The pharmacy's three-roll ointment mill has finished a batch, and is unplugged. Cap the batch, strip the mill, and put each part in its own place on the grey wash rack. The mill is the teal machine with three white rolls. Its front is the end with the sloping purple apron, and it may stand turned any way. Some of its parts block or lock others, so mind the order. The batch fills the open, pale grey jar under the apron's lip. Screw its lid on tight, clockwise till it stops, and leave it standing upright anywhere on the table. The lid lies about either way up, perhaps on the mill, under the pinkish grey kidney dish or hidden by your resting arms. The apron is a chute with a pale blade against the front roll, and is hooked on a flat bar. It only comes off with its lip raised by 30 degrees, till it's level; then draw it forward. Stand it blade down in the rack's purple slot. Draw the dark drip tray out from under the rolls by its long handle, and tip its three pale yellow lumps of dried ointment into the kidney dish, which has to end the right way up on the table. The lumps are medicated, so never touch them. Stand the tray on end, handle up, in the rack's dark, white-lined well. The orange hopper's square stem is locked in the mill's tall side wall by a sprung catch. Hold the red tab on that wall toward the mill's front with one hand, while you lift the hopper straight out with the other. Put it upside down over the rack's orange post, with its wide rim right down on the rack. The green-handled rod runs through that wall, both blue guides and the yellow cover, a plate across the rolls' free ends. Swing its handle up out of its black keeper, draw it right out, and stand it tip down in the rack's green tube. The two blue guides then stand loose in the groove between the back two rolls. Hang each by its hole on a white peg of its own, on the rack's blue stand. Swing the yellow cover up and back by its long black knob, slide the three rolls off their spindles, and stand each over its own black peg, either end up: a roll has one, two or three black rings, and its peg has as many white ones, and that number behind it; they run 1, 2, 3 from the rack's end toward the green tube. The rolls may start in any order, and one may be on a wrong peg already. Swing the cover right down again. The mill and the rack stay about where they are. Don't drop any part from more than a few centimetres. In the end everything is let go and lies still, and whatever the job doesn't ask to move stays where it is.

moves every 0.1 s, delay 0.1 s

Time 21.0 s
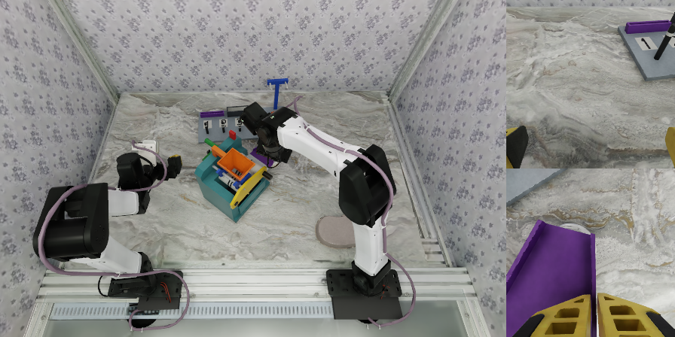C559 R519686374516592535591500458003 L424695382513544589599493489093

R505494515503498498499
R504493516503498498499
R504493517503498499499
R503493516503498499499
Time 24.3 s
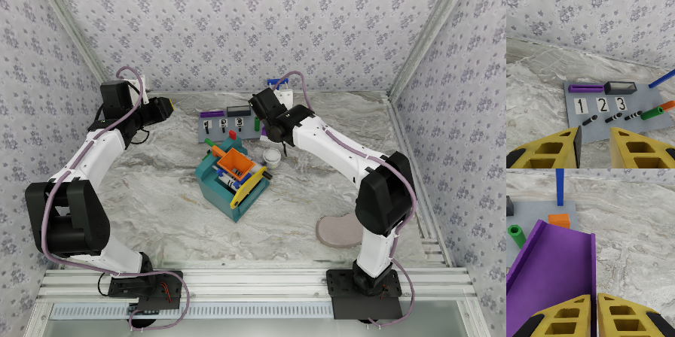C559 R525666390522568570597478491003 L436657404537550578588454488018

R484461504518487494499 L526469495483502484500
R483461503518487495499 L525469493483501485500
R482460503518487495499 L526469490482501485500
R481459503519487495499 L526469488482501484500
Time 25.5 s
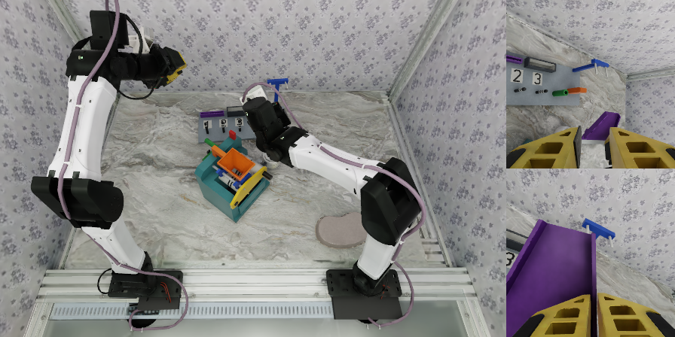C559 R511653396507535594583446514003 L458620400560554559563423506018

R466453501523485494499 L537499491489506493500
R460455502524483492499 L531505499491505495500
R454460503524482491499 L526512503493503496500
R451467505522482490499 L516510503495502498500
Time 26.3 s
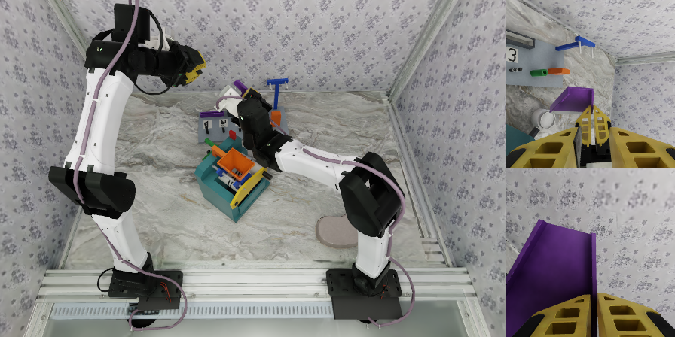C559 R496645402491510599563423514003 L468621399565556552560420511018

R471461498514487503499 L506503502
R470466498513488503499 L506501501
R472471498512488502499 L505497498
R475474497511489503499 L503494497
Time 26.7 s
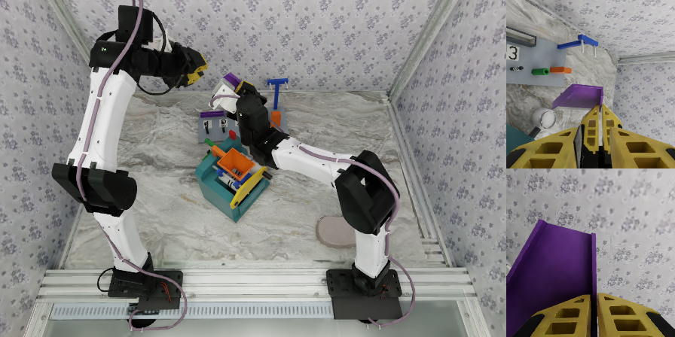C559 R492640404486503599559420511003 L469624401565557551560421512018

R476473496510489503499 L502495498
R477472497511489504499 L500496498
R477471497511490504499
R480472496510491505499
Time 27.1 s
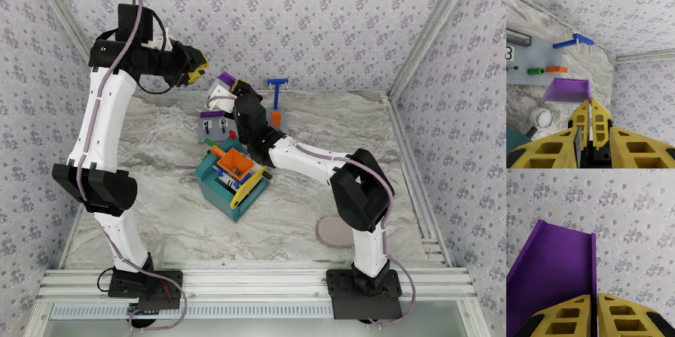C559 R488639406481501598555417511003 L470622400566555551559420510018

R483474495509492505499
R486475493508492506499
R487475493507492507499
R487476493507493507499
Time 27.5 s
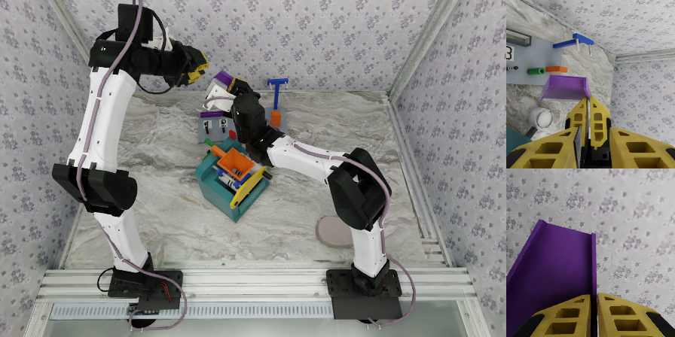C559 R487639406479500598554416511003 L470622400566555551559420510018

R488476493507493507499
R490477494507494507499
R492481495505496505499
R494487496503497504499
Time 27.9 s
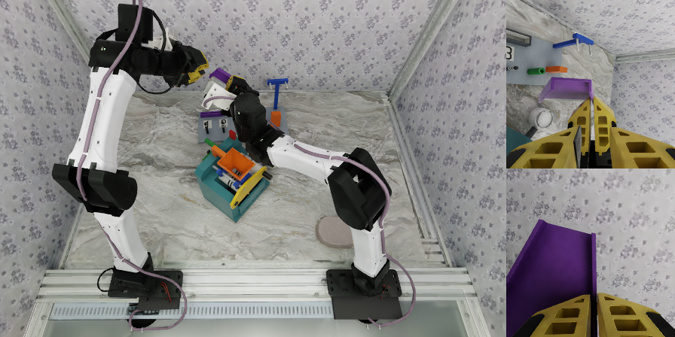C559 R485634405475494597557418510003 L470622400566555551559420510018

R496493497502498502499
R499498498
hold
R502503500
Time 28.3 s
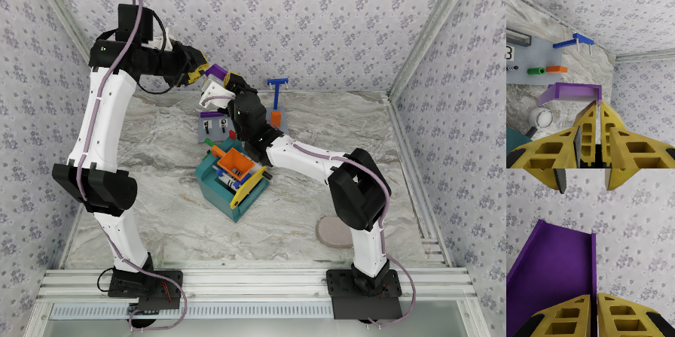C559 R483632405473491596559419509003 L470622400566555550559420511018

R502503500
R502503500
R502503500
R502503500
R501503500
R502503500
R502503500
R501503500 L503498500502500500500
R501503500 L506497501
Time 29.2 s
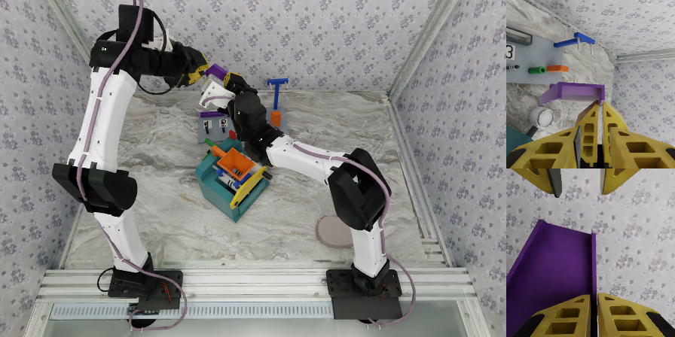C559 R483632405473491596559419509003 L470623400566556550559420511018

R501502500 L508498504503499500500
R501502500 L509497508504499500500
L507499512505498500500
L506498515506497500500
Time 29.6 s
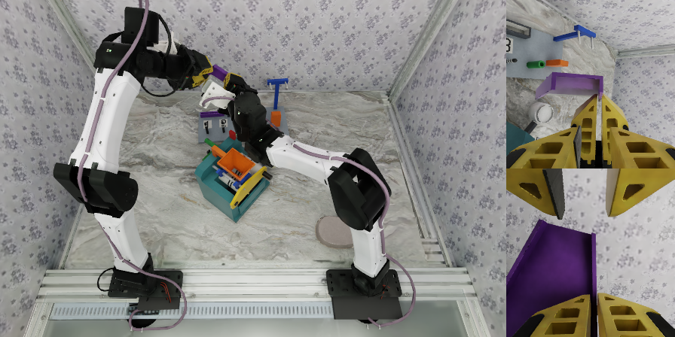C559 R483632405473492596558419509003 L473624399567557548559420511018

L506500517506497500500
L507498517506497499500
L507498518506497499500
L506500518506497499500
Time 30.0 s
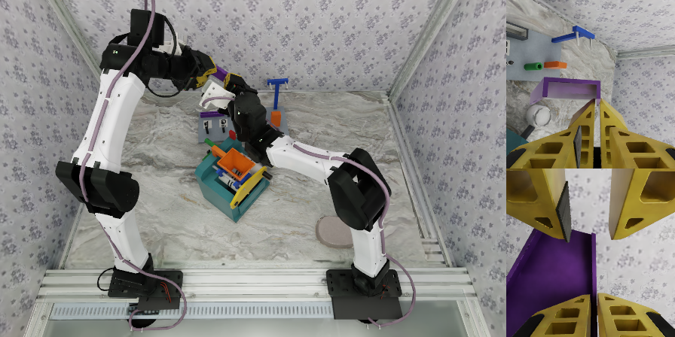C559 R483633405473492596558419509003 L475626400567556549559420511018

L505500517505497500500
L505502518505497500500
L506501518505497500500
L505502519505497500500
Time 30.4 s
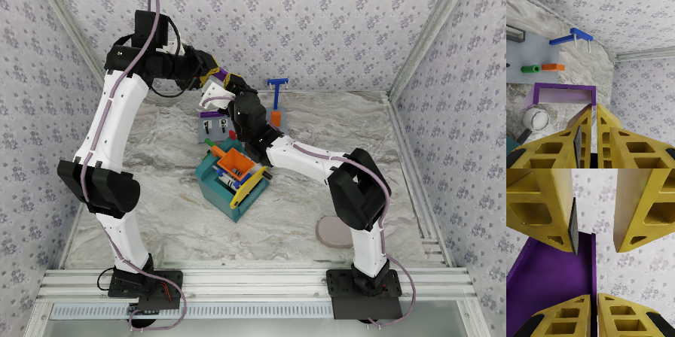C559 R483633405473492596558419510003 L476626401567555550559420511018

L504503517504497500500
L502504517503497500500
L501505516503498500500
L501504515503498500500
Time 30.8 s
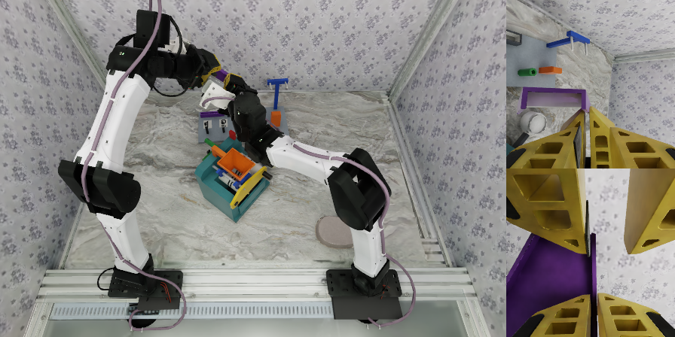C559 R483633405473492596558419510003 L477625402566554551558419510018

L501505515503498500500
L501506514
L501508511
L501507508
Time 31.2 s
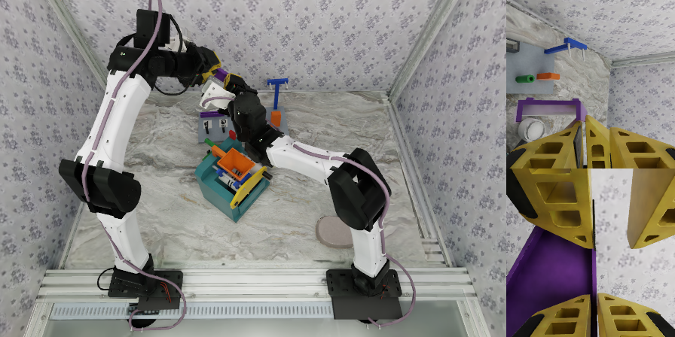C559 R483633405473492596558419510003 L477625405566552554558419508018

L501505504
R500497499 L500502503
R500496499 L500501502
R500496499 L500501502
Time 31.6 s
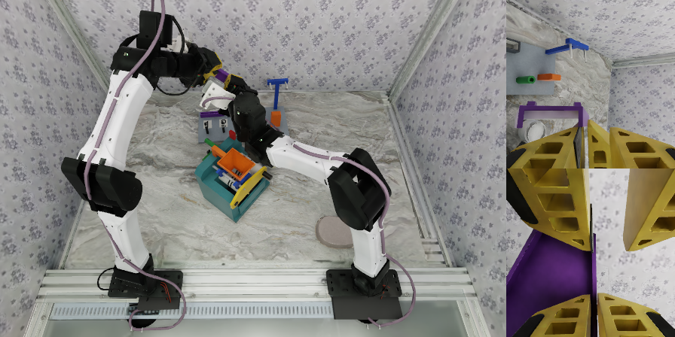C559 R484634405474494596557419510003 L478626405566553553558419509018

R499495499
R499495499
R499495499
R499494499
R499495499
R499495499
R499495499
R499495499
R499495499
R499495499 L499500501500500500482
R498496499 L499500501500500501482
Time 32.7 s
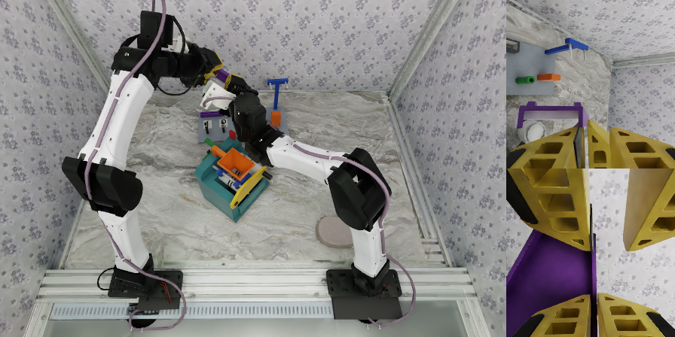C559 R484634405474493596558419509003 L478626405566553553558419508012

R497498498 L499499500500500500495
R496500497
R496500497
R496500498
R497500498
R496500498
R497500498
R497500498
R497500498
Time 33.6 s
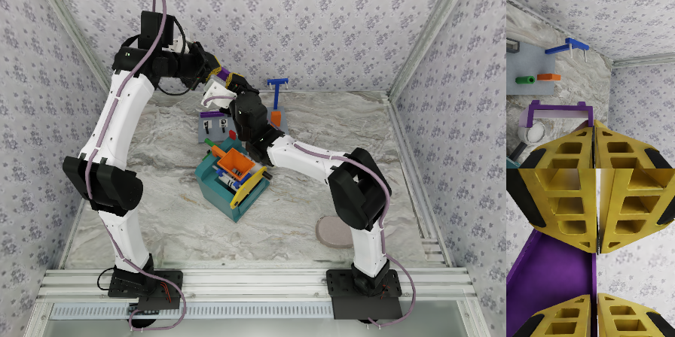C559 R485633405475492596558419509003 L478627405566553553558419509000

R497500498
R497500498
R497500498
R498500498
R498499498
R498500499
R498500499
R498500499
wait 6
L500499500500500500518
L500499500501500500518
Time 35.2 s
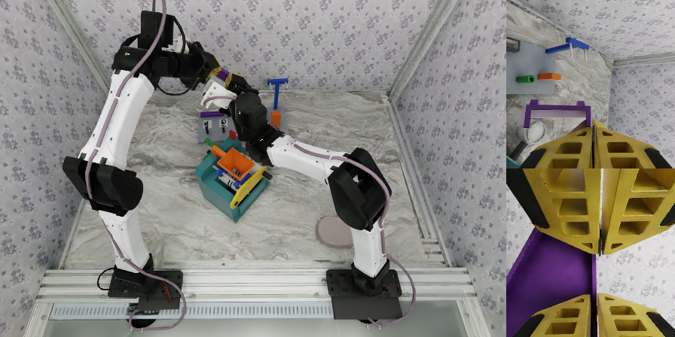C559 R484633405474493596558419509003 L478626405566553553558419509004

L500500501501500501513
R502496501 L499502501
R502496501 L499502501
R502496501 L499502501
R502496501 L500504503
R502496501 L500506504
R502496501 L500507506
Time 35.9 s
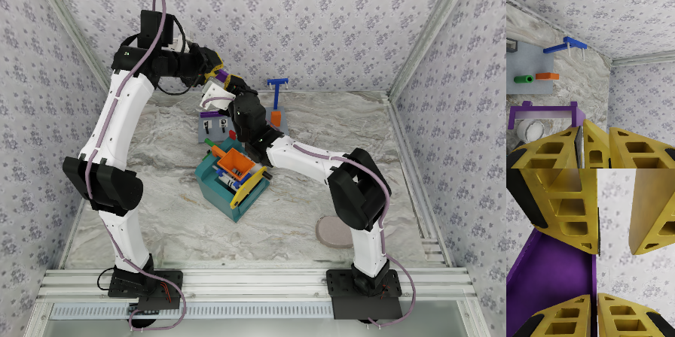C559 R484634405474494596557419510003 L479626405567553553558419508018

R502496501 L501509508
R502496501 L501509508
R502496501 L500509508
R502496501 L500508508
R502496501 L500509508
R501496500 L500509508
R501497500 L499508508
R501497500 L500508508
R501497500 L500508508
R501497500 L500508507
R500497499 L499508506
R499497499 L499508505
R500497499 L500508505
R499497499 L500508505
R499497499 L499508505
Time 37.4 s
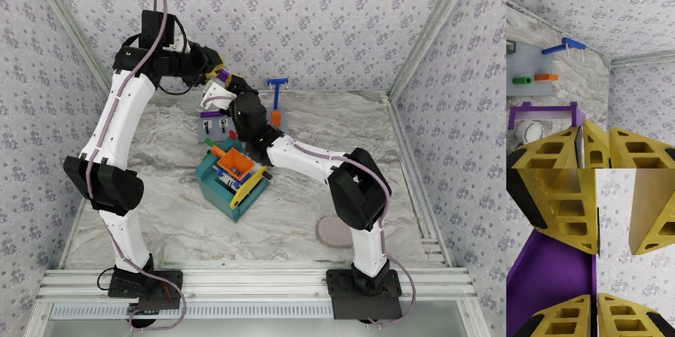C559 R484634405474494596557419510003 L479626405567552553558419507018

R499497499 L499508505
R499497499 L499508505
R499497499 L499508505
R499497499 L499508505
R499497499 L499508504
R499497499 L499508501
R499497499 L499507498
R498497499 L498507496
R497496498 L496503493
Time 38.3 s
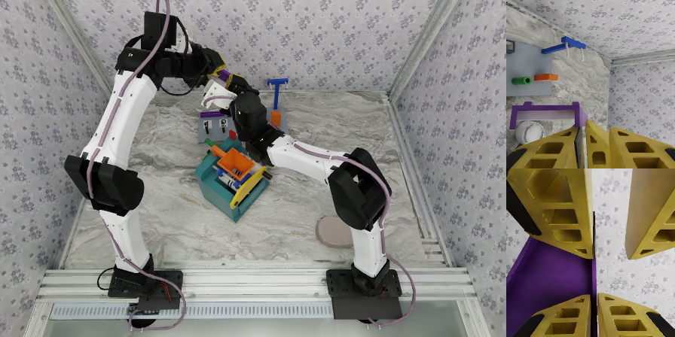C559 R485634405475494597557418510003 L480627406567552552558419506018

R496496498 L495498490
R496495498 L494497487
R497496498 L495497488
R498495498 L495497488497498500500
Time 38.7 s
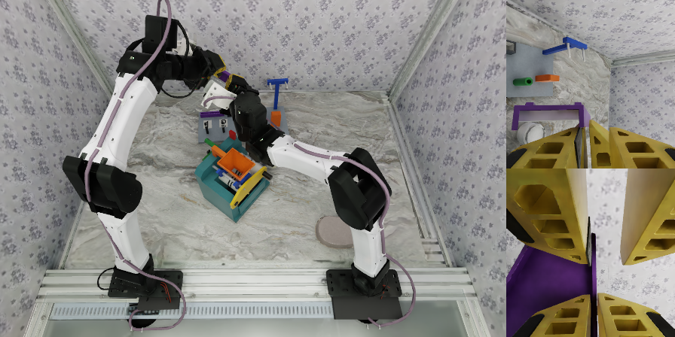C559 R483633404472492596558419510003 L480629406566552554559419506018

R503502502 L498495486497500499500
R505503503499503499499 L498494487
R505503503 L498494487
R505502503 L497494487
R505503503 L498494487
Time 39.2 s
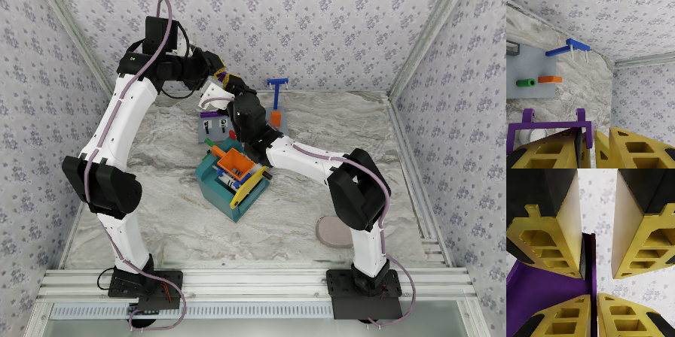C559 R482633404472492596558419510003 L479629406566553554559420507018

R505502503 L498494488
R506503504499503499499 L499495489
R507505505498503499499 L500496490497501499500
R508508505498503498499 L500498492497501499500
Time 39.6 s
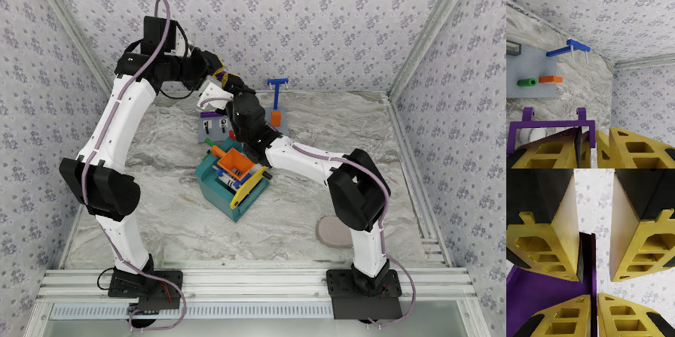C559 R482631403472490595559420509003 L479628405565553555559420507018

R507510505497503498499 L501498493
R507511505497503497499 L501495495
R505512505497502497499 L501494496
R504511504497502497499 L501495496
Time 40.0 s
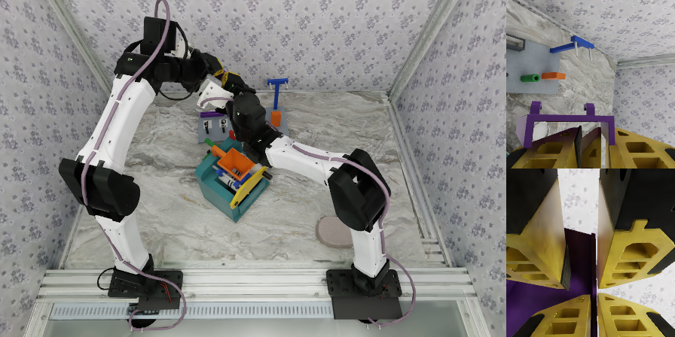C559 R482630403472489595560420509003 L478629404564554554559420510018

R503511503497502497499 L502495497
R503511503497502497499 L502495498
R502511503497501497499 L502496499
R501509502497500498499 L502496500
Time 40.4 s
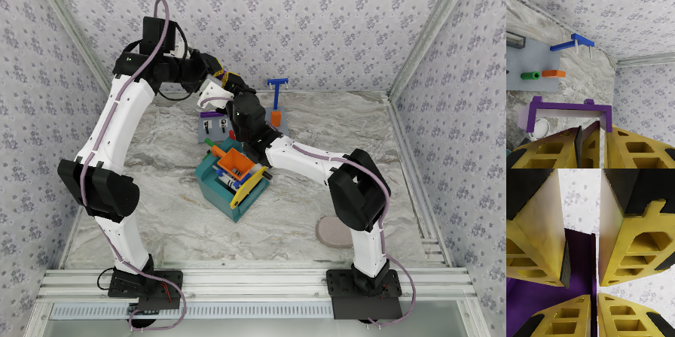C559 R482631403473490596559420509003 L478629403565555553559420510018

R501507502 L501496501
R501505501 L501496501
R501504501 L501496501
R501504501 L501496501
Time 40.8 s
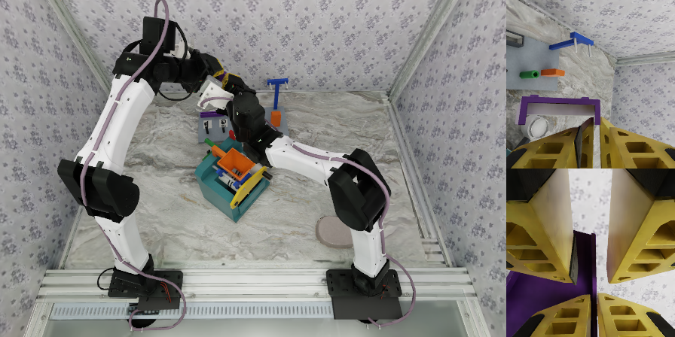C559 R482632404473492596558419510003 L479629403565555553559420510018

R501503501 L501496501
R501503501 L501497501
R501503501 L500497501
R501503501 L500497501
R500503500 L500498501
R500502500 L500498501
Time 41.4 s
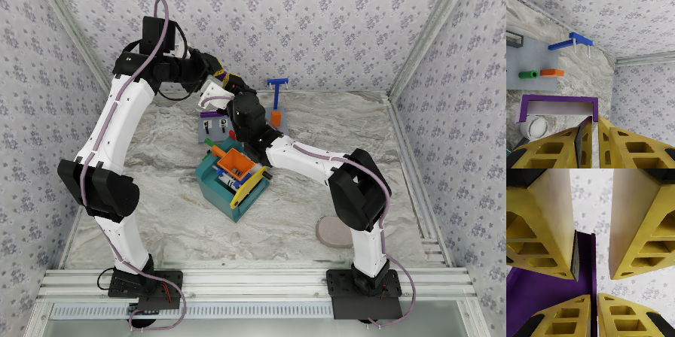C559 R483632404473493596558419510003 L479628403565554553559420510018

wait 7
L498499503
L496500506
L495500506
L494505508
